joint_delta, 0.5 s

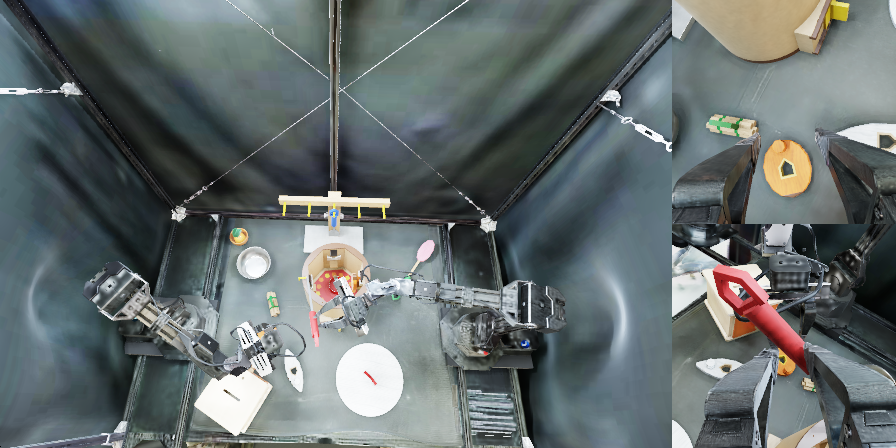R joints -11 -8 23 76 31 -105, -17 20 303, -35 87 -36, 83 46 31, 18. L joints -33 -10 41 49 62 -85, -32 159 144, 50 -44 -74, -82 -52 -25, 43. Camera -204 -17 1252, 44 0 -90, 3 -100 1

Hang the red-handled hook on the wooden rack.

R499500501500495501496 L440500415612583655508
